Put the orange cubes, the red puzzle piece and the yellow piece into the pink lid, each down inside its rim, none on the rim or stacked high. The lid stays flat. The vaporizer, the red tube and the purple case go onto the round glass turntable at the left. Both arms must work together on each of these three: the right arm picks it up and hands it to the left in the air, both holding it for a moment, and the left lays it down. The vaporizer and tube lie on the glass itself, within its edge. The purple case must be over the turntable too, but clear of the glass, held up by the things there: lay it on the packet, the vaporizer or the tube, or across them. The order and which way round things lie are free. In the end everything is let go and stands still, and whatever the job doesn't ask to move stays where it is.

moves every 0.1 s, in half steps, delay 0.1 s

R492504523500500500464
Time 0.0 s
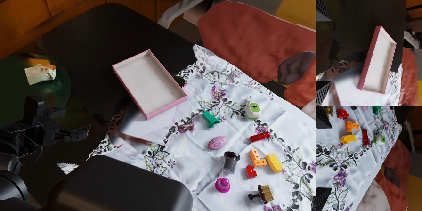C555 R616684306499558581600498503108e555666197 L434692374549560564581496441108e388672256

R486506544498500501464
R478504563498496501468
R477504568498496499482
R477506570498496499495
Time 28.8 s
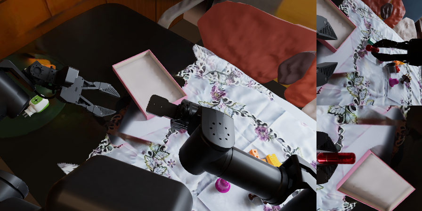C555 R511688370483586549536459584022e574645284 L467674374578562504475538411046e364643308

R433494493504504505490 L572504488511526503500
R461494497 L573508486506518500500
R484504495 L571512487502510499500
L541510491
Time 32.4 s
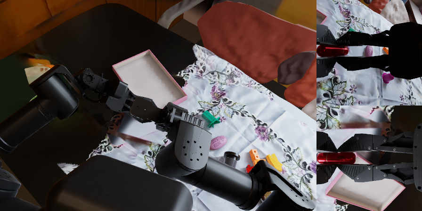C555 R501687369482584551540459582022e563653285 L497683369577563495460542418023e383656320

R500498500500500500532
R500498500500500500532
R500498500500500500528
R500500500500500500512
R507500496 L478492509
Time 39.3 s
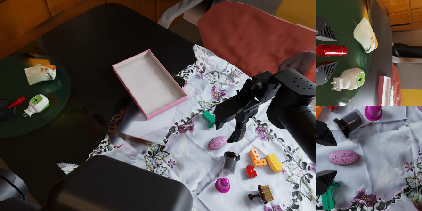C555 R554703360485598490448501585052e587624284 L360707398561537570575500434043e368658292

R496540495 L488448487
R495528497 L490456486
R498520499 L492466488
R498518499 L493468490
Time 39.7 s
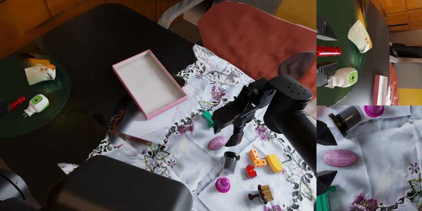C555 R554709360485598490448501585052e585627284 L359699396561537570575500434045e366656287

R498518499 L491470490
R498514499 L493476492
R498512499 L494480494
R498510499 L496482493
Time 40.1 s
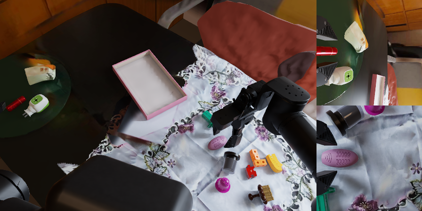C555 R553712360485598490448501585052e585628284 L357694395561537570575500434045e364655284

R498510499 L496486495
R498508501 L496488495
R499508498 L496490495
R498508499 L496490495
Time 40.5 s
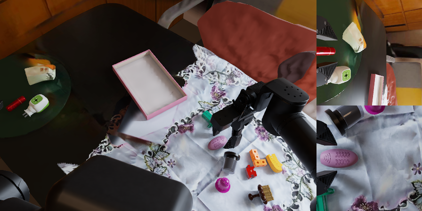C555 R553713360485598490448501585052e585628284 L357691394561537570575500434045e363654282

R498508499 L497490497
R498506501 L499494496
hold
hold
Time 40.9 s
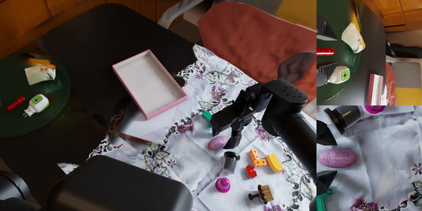C555 R553714359485598490448501585052e584628284 L356689394561537570575500434045e363653281

hold
hold
hold
hold
R500500500500500500460
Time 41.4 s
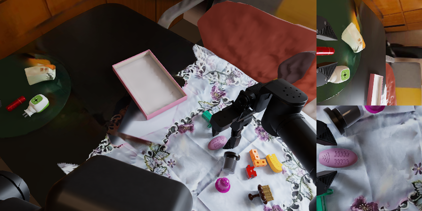C555 R553714360485598490448501585052e584629285 L356689394561537570575500434045e363653281

R500500500500500500460
R500500500500500500460
R500500500500500500463
R500500500500500500463
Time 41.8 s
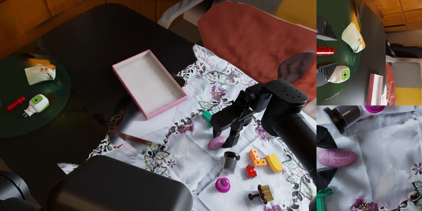C555 R553714360485598490448501585039e584629284 L356689394561537570575500434045e363653281

R500500500500500500463
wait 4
R502480499 L524496497501502502516
R502462499 L550494493503504503516
R499444504502504501490 L568492490504512505513
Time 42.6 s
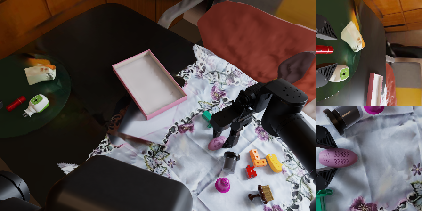C555 R553713359485598489448501585039e585628284 L359689393561537570575501434052e363654279

R496438507502506501490 L572492488504518507506
R483440507507514504490 L572490490507520508500
R472444511512522507490 L574494488507522508500
R462452507514524506490 L574494488505522509500
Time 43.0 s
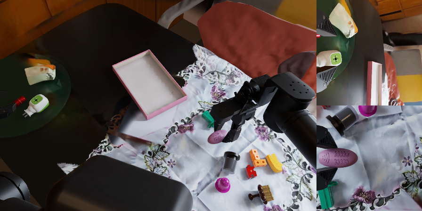C555 R551702360483598494455497589039e589625281 L373687391567537564567507426061e364655275

R454460508514524506490 L576492487505522509500
R447470506512524507490 L576492487507522508500
R445474504513526509490 L576492487507522508500
R443480505513526509490 L574494488507522508500
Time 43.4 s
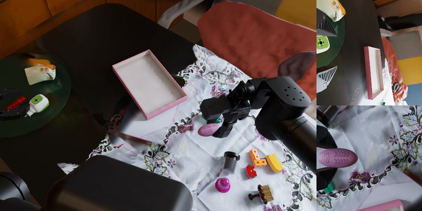C555 R542695363479597508473487595039e592624276 L387685389574539556555514418061e364655275

R442482503512524507490 L574492488507522508500
R439486504512524507490 L574492488507522508500
R437486507512524507490 L576490487507522508500
R437488505512524507490 L576490489507522508500
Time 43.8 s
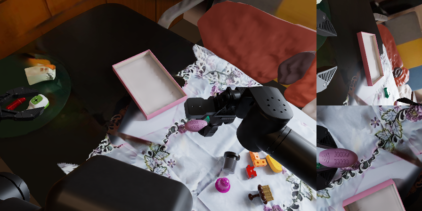C555 R532692365477595521493477597039e592628276 L401684386579541546542520411061e364655276

R437488507513524509490e473540515 L574488490507522508500
R437488505513524509490e465544517 L574490490507522510500
R437490505513526509490 L574490490507522510500
R434488503513524509490 L574490488507524508500
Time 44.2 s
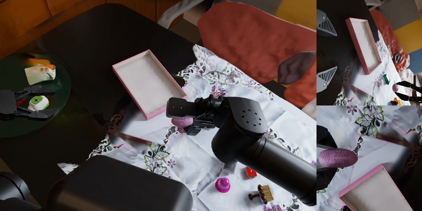C555 R521690367479591534513468594039e586635279 L416682384582544537527526407061e363654279

R434488503511524509490 L574490488507522508500
R435490505511526507490 L574492488507522508500
R435490505512526507490 L574490488507522508500
R436490503511518507490 L572490490507522508500
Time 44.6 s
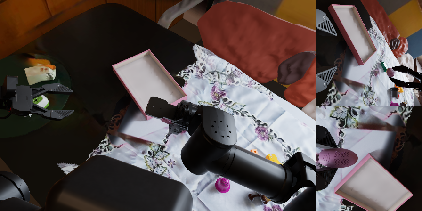C555 R510687369483587547532460586039e575643284 L430680382584547526512532406061e363653284

R439494500506512506490 L574492490507522508500
R464498499501506504490 L574492488507522508500
R479510492e456538493 L571492487507522508500
R489512491 L572492488507522510500
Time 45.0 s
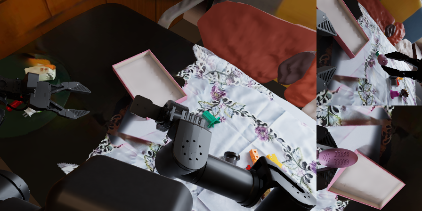C555 R501685370484584552540457581039e563651286 L445678380585551516496536407061e363651292

R499504498 L572492488507522510500
L572490488507522508500
L572492488507522508500
Re490512495 L572494488507522508500
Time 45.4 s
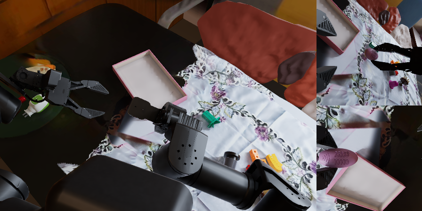C555 R500686369483584552540458582039e561653285 L459677377583555506480540410061e364648302

Re488514493 L571496487507522508500
R499506498 L571502487507520508500
L571504487507518508500
L573510484504514505500
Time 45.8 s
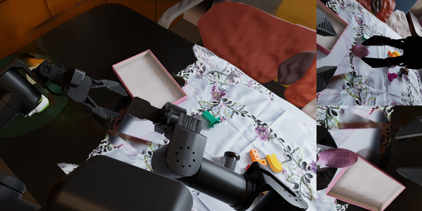C555 R500686369483584551540458582039e560655284 L473677375580560498466542416061e370649312

L571512485503508503500
Re484518488 L542510487
Re481522487 L534508489
R497506497 L536514493
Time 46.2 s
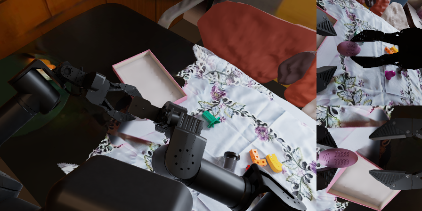C555 R501686370483584552540458581039e559656284 L484679373579562495461543418061e376653317

L540516488
R502496501 L525510492
L519510494
Re483516491 L518510497
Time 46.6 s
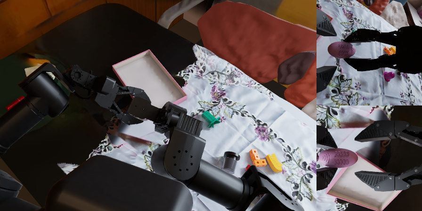C555 R501686369483584552540458581039e558657283 L490681371579562495461543418061e380655318

Re482518489 L519510494
R499506498 L515508495
L511506496
L510506497
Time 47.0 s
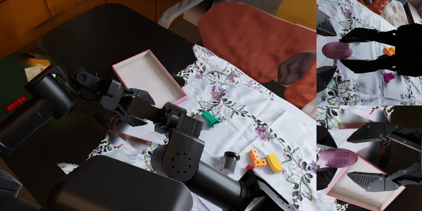C555 R500686369483584551540458582039e557659281 L493683370579562495461543418061e382657318

L510506499
L511506496
L510506497
Re488508495 L504504499
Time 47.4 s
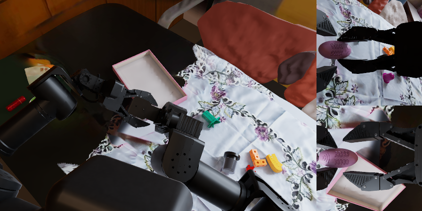C555 R501686369483584552540458581039e556660281 L495684370579562495461543418061e383657318

Re488508495
hold
hold
hold
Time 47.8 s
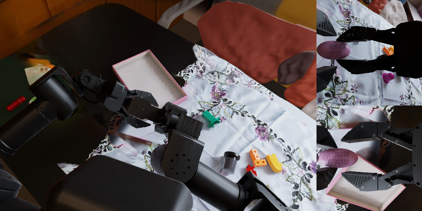C555 R501686369483584551540458582039e555661280 L495684370579562495461543418061e383658318

hold
L500500500500500500460
L500500500500500500460
L500500500500500500460
L499500498500502500464
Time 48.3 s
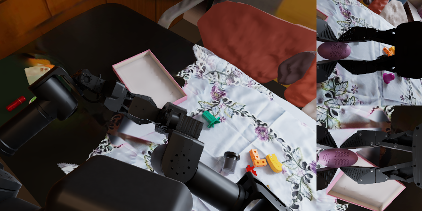C555 R501686369483584551540458582039e555661280 L495684370579562495461543419036e383658318

L499500498500502500464
L501502498498500501464
hold
hold
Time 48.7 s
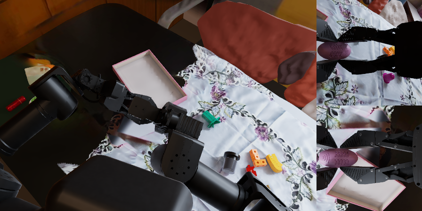C555 R501686369483584551540458582039e555661280 L495684370578562495461543419036e383658318

hold
hold
R500498500500500500522
R500498500500500500522
R500496500500500500520
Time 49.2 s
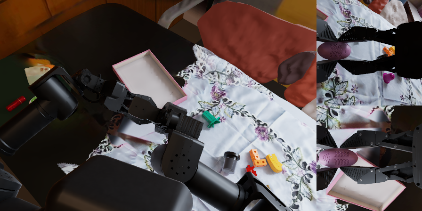C555 R501686369483584551540458582045e555661280 L496684370578562494461542418036e383658318

R498500499500500500509 L499498504
R513498488 L475492514
R529496479 L452488521
R546494471 L434490529500496500490
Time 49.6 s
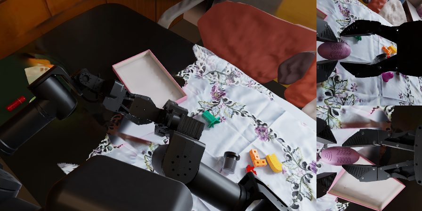C555 R502685368483584552540458581059e557660280 L493683370579561493460542418036e382657318

R551490470 L431492527499494498490
R553488469 L429494528497486497490
R551490470e535506464 L427494527495478497490
R549490470e530506461 L427496522493476496490
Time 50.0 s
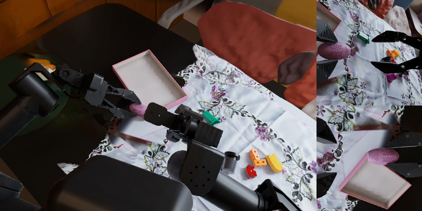C555 R512683363484584552540457581059e565660274 L480681375580560498467541415036e375653314

R548494471 L426496518493476496490
R530496482 L426498517493474496490
R510500493 L426498517494474495490
R499502496 L427500514493476496490
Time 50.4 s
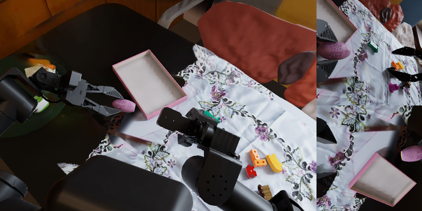C555 R519681358484584552540457581059e570661268 L466680379582557508484537409036e366650305

L427500514493476496490
L427500514493474496490
L426500512492474494490
L426498512494476494490
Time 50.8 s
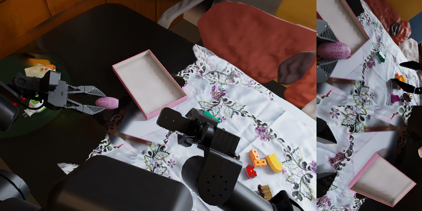C555 R519681358484584552540458581059e570661268 L452680381582555519501532405036e363650294

L426498512494476494490
L427498514493474496490
L426500512493474496490
L426498512492476494490
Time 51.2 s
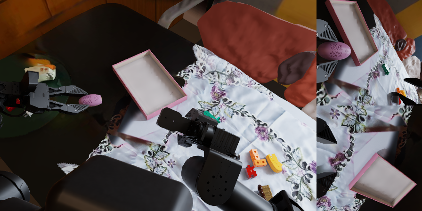C555 R519681358484584552540458581059e570661268 L438680384579553530519526405036e362652284

L426498512492476494490
L425498515493476496490
L426500512493476496490
L424500513492474494490
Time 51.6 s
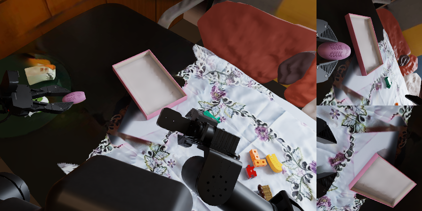C555 R519681358484584552540458581059e570661268 L424680386576552540535520408036e363653277

L424500513494474494490
L424498513494474494490
L424498513492474494490
L423500515493476496490
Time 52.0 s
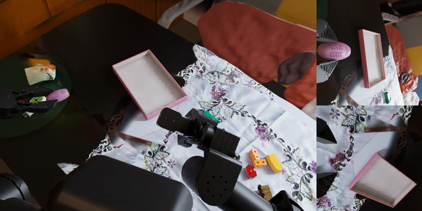C555 R519681358484584552540458581059e570661268 L409680388570551550551512415036e364654272

L423500515493476496490
L425504515493474496490
L425508515494474495490
L430518517494476494490
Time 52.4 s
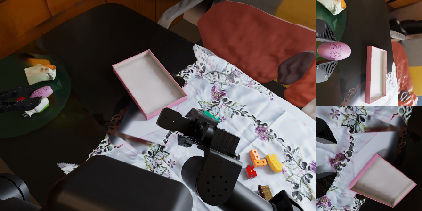C555 R519681358484584552540458581059e570661268 L395681391563552558565506424036e364655270

L435526520494478494490
L460516514495486497490
L479524513498492499490
L488530516
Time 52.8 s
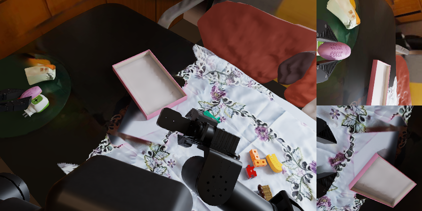C555 R519681358484584552540458581059e570661268 L385686393557552563574500433036e365656271

L490536516
L493524512500498500490
L499518509
L502516508
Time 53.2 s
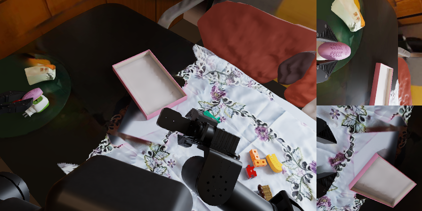C555 R519681358484584552540458581059e570661268 L384691395557552564575500434036e366657272

L502516508
L500514506
L500512506
L502510506
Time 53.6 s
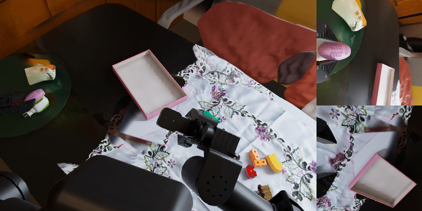C555 R519681358484584552540458581059e570661268 L384694396557552564575500434036e366658273

L502510506
L499512504
L499508502
hold
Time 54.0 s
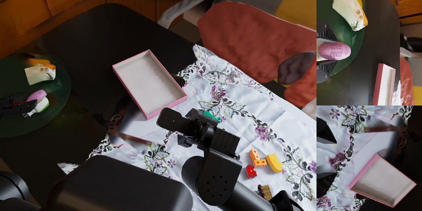C555 R519681358484584552540458581059e570661268 L385696397557552564575500434036e367659274

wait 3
R502500501e500500500
R507502502500504506500e500502494
R513502502498508513500e500508485
R524504503497514518500e499514477
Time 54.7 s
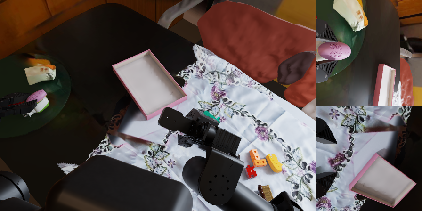C555 R519682358482584551542460581059e571661267 L385697397556552564575500434036e367659274

R533506505499518523500e498518467
R540510500498522528500e502520458
R553512496498528528500e502520451
R562516491498530528500e500520446
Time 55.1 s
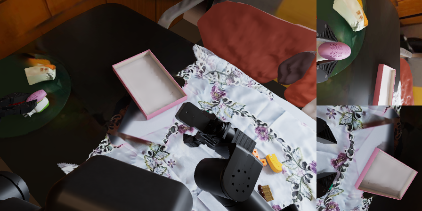C555 R526684358475581553558469575059e571665260 L385697397556552564575500434036e367659274

R571520485498532528500e502520437
R583522477496536526500e502518432
R589524469495536525500e501514429
R593524461496536522500e502512424
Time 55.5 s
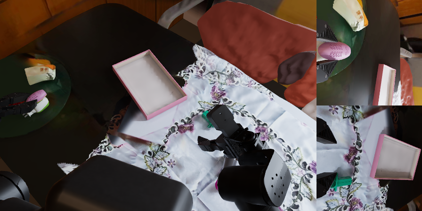C555 R540688355472577557578484560059e571668248 L385697397556552564575500434036e367659274

R594526452497538518500e501508422
R594524446496536514500e502504424
R590522439495532510500e500498427
R586520438494532508500e502496430
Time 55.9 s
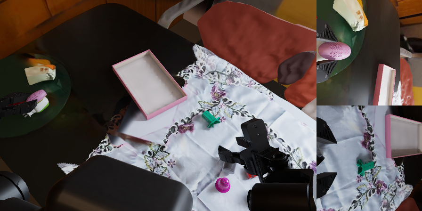C555 R557693345476576561592496540059e571669234 L385697397556552564575500434036e367659274

R577518437495528504500e501492435
R569512439496524501500e501490441
R556510445496520501500e499490450
R549506454496516499500e499492463
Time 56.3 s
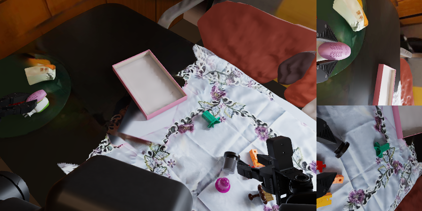C555 R571696333485577562597500523059e571668222 L385697397556552564575500434036e367659274

R536502466496512499500e501492475
R521500479498508499500e502494485
R512498492e500498492
R504500499
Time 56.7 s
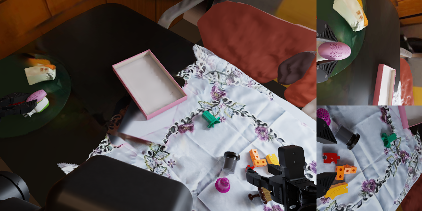C555 R576697327490579561599500516059e572667217 L385697397556552564575500434036e367659274

hold
hold
hold
R499510504500502500493 L500500500500500500524
R499520509500504500493 L500498500500500500524
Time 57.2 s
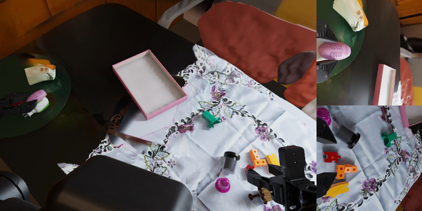C555 R577697327490579561599500516059e571667217 L385697397556552564575500434037e367659274

R495532512501508502494 L500498500500500500522
R494536514501510502500 L500498500500500500510
R491542513499510502500 L491470492
R493538512500506500500 L488448487
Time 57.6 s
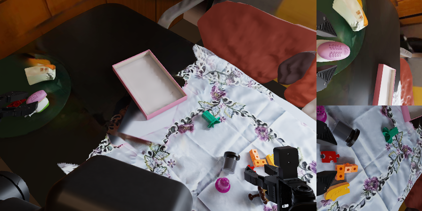C555 R576703330494578562600500510053e567669217 L384696397556552564575500434058e367658274

R497526509 L490454488
R499520504 L493464492
R501518504 L493466490
R499516504 L493466492
